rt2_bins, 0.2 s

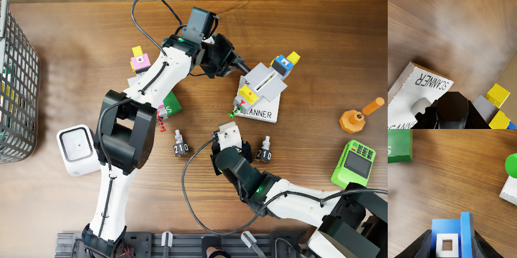R 271 -34 51, 76 26 -59, 34 -94 2, 34. L 483 -79 96, 20 -72 -67, 48 -52 71, 20. Camera 30 32 906, 30 1 -95, 0 -100 -1

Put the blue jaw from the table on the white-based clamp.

0 128 128 127 128 128 128 207 128 128 128 128 128 128 222
